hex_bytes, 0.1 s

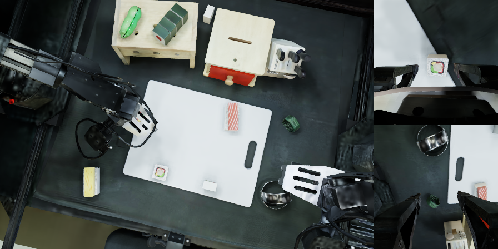R 234 536 -38, 0 100 1, -96 0 26, 52. L -130 687 115, 0 100 -1, -72 1 69, 62. Camera 721, 0 99 14, 100 0 0

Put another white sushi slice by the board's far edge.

8008008008008008002E47FD7F9809800800800030
